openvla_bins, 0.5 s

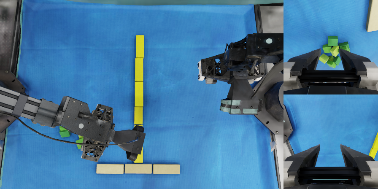R 216 -44 670, -1 23 97, -100 -1 -1, 47. L -139 115 732, -23 17 96, -25 94 -22, 43. Camera 801, 2 -23 -97

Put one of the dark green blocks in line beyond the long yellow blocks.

128 128 128 128 128 128 181 127 129 130 128 128 128 165
